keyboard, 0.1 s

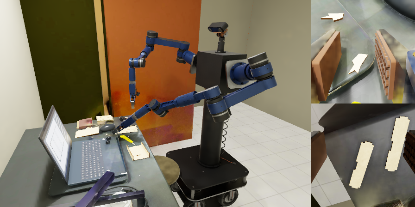R -169 538 1423, 0 100 -1, 0 -1 -100, 59. L -255 602 1142, -74 64 21, 28 0 96, 27. Camera 641, 0 34 94, 100 0 0

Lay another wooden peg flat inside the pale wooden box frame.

R> z2 L> d1 f2
